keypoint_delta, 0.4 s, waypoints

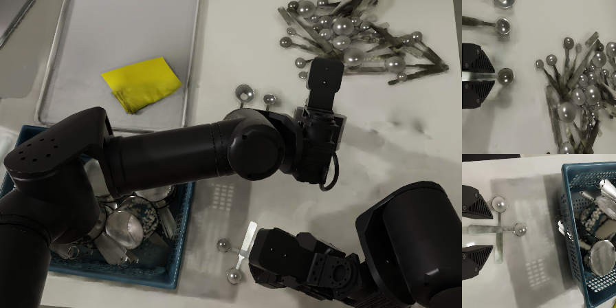R 54 730 65, -43 88 18, 35 -2 94, 37. L 158 738 333, 11 84 53, 98 0 -21, 11. Camera 782, 0 95 33, 100 0 0

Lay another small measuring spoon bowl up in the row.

R500528497500501493503502502 L499520499490501501511501496
